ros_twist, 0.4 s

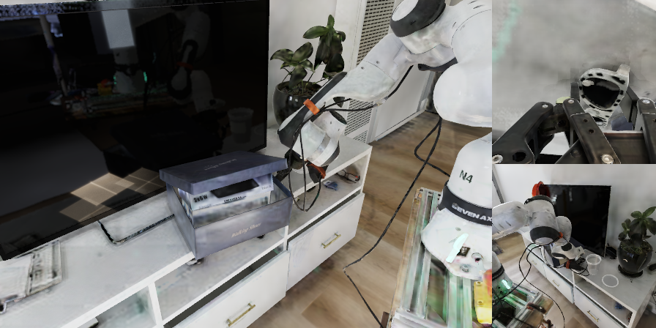R 540 -237 13, 54 5 -84, -8 100 1, 43. Camera 124 688 686, 43 -74 -51, -86 -50 0

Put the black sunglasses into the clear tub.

twist: {linear: {x: -0.025, y: 0.006, z: 0.069}, angular: {x: -0.01, y: 0.03, z: 0.02}}
gripper: {position: 0.003}
